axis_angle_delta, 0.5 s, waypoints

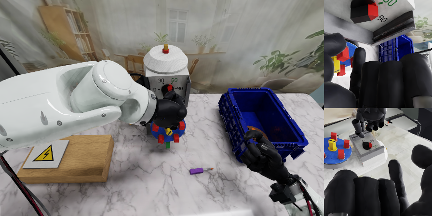R 395 -255 248, 11 51 85, -85 -40 35, 25, tips -15 -140 196, -4 -166 190, -30 -138 95, -13 -136 83, 2 -128 80. L 508 -17 263, 84 16 -52, -3 -94 -34, 22, tips -30 152 184, -20 171 180, -29 139 86, -18 136 76, 1 130 70. Camera 166 -11 624, 68 0 -73, 0 -100 0

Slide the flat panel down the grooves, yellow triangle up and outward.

right position: 0.0 0.0 0.0; rotation: -0.60 -0.65 -0.47 0.1; gripper: 2.9; thumb: 0.0 0.0 0.0; index: 0.0 0.0 0.0; middle: 0.0 0.0 0.0; little: 0.0 0.0 0.0
left position: -2.2 7.7 -2.1; rotation: -0.82 0.39 0.42 37.5; gripper: 2.5; thumb: 0.0 0.0 0.0; index: 0.0 0.0 0.0; little: 0.0 0.0 0.0
